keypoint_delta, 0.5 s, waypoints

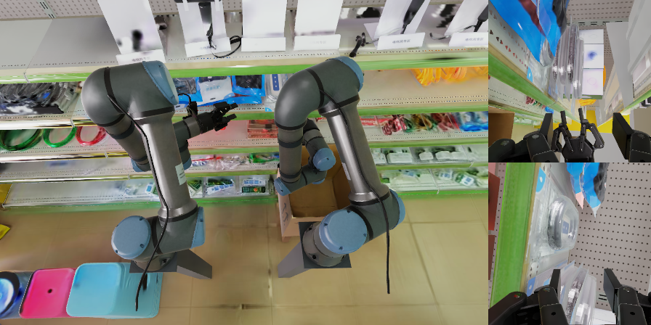R 207 870 715, -22 20 95, -15 -97 17, 42. L -57 823 670, 84 15 53, 13 -99 8, 58. Camera 953, -2 89 46, 100 2 0

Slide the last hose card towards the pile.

R427474633514562461523565502 L500500500499505499500496500
